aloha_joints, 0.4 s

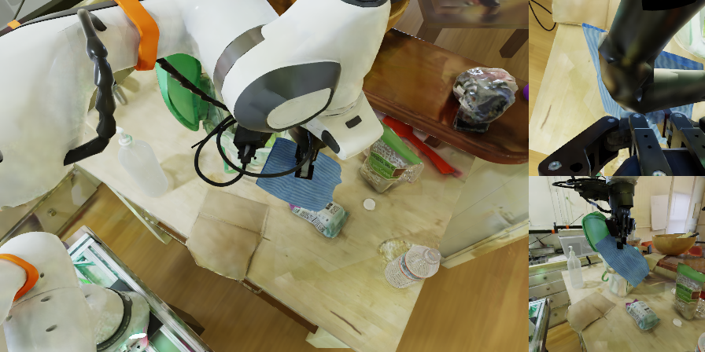R joints -20 -14 -2 -117 1 102 38, 447 -175 310, 0 3 -100, 88 48 1, 13. Camera 176 -306 840, 35 28 -89, 64 -77 1
[-0.354, -0.251, -0.029, -2.043, 0.015, 1.785, 0.671, 0.16]

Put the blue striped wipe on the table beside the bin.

[-0.396, -0.283, -0.063, -2.180, -0.024, 1.903, 0.683, 0.00]
